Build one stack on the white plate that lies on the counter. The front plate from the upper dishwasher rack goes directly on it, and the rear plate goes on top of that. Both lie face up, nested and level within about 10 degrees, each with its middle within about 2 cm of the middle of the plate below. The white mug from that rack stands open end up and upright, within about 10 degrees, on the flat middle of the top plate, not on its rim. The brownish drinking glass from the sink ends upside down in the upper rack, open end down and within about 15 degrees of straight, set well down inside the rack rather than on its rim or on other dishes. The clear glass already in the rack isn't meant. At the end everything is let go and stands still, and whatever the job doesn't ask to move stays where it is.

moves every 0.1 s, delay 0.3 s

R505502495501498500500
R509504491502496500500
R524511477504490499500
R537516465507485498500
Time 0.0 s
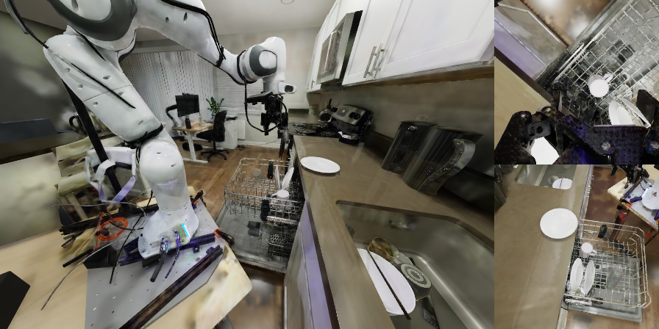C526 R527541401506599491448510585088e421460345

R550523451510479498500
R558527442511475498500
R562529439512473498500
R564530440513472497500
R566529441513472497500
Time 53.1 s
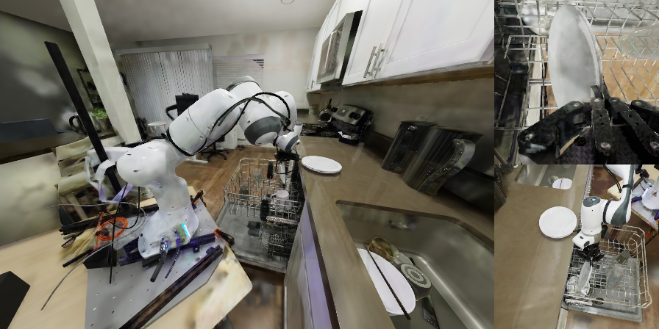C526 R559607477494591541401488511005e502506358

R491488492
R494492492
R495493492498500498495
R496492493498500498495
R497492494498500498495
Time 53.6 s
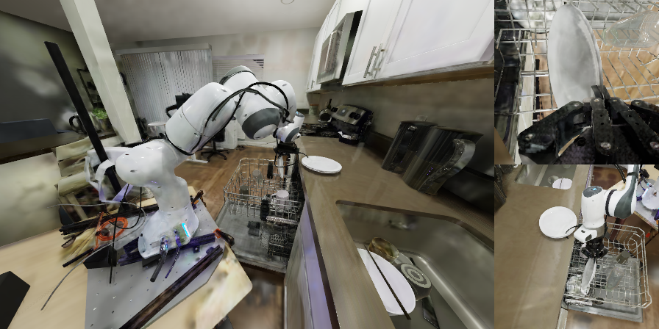C526 R556597477490590541402484511005e500501356

R498492495
R499495497
R500498498
hold
R502502501
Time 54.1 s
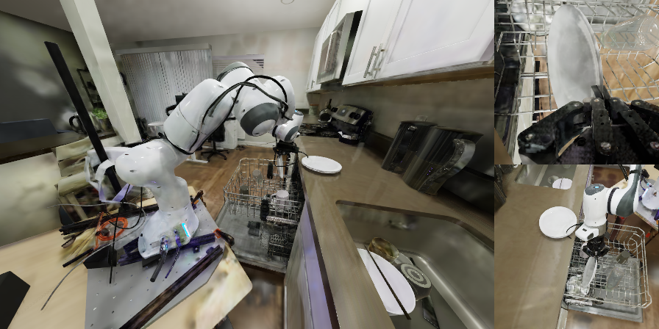C526 R554595475490591540402485511005e498499355

R502503502
R503502502
R502502503
R502502503
R502502503
R502502503
R502501503
R502501504
R502500504
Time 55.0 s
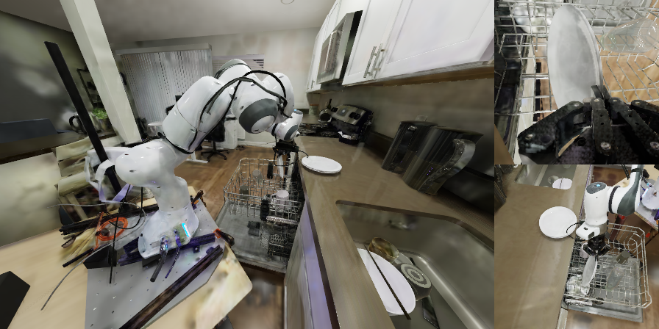C526 R554595474491592539402486511005e497497355

R503499503
R502499503
R501499503
R500500502
hold
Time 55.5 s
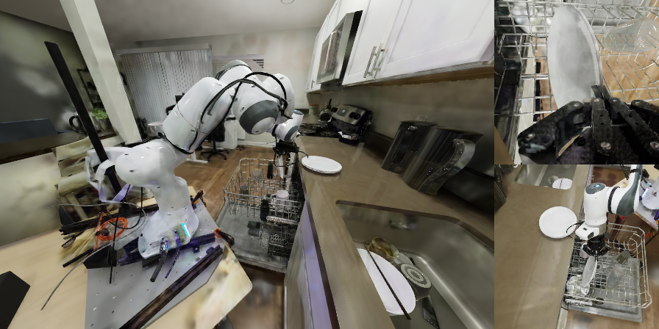C526 R554595474491591539402485511005e498498355

hold
hold
hold
hold
hold
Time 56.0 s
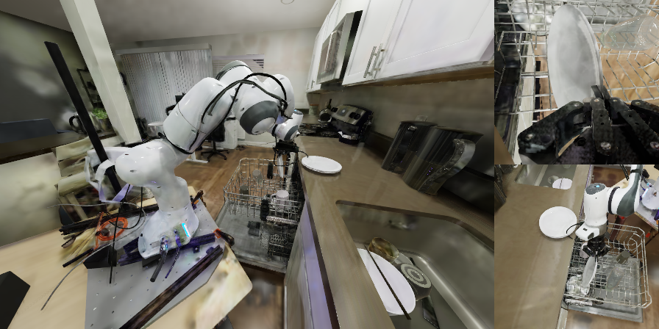C526 R554595475491591540402485511005e497498356

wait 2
R497494500498501498495
R494487500496502497495
R486469499491504493495
R478452496485506489495
R468433492478508484495
R460421486472510481495
R461417478468512479495
R467418472467513477495
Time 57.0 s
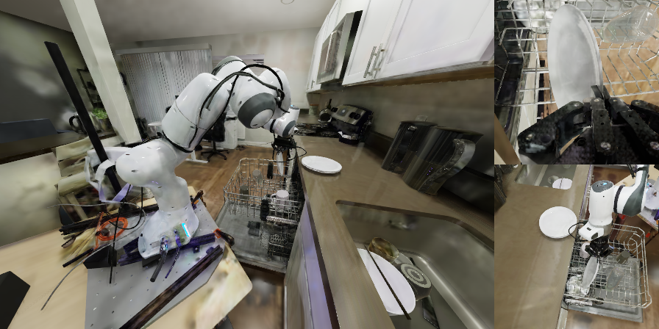C526 R552588479496593537402489516005e493493359

R494431461469515474495
R519442454471516473495
R550460445473516471495
R571473440475517471495
R581486438477516472495
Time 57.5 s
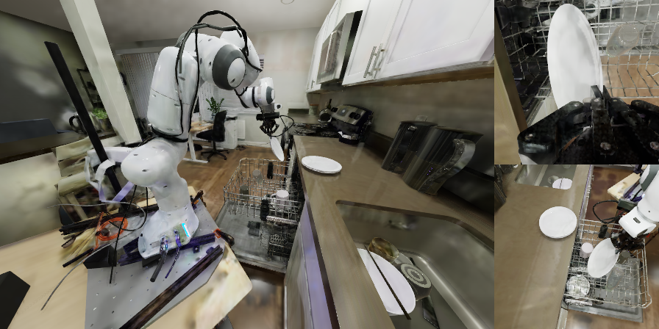C526 R538560478522598505406520527005e471474370

R581493438478516473495
R572504441482513476495
R563512444484510478495
R552522444488507481495
R545529441489504483495
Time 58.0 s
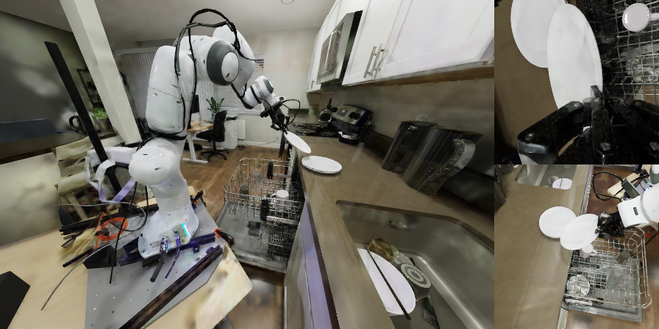C526 R562550459553581474426559533005e466473375

R537533444491502485495
R532535448493500487495
R524534457494500490495
R518532465495499492495
R512528475496499495495
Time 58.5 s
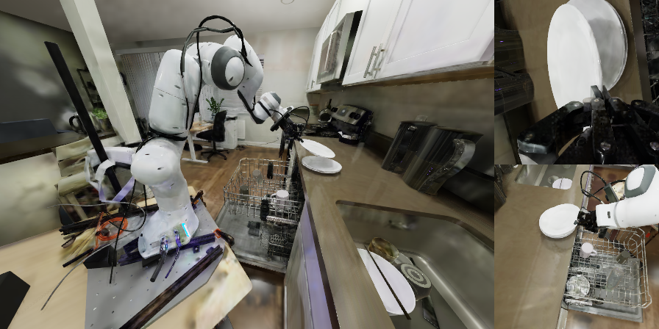C526 R581559442566564461444577531005e471477375

R508525482497499497495
R506518487497499498495
R505512488497499498495
R504507489497499498495
R504504490497499498495
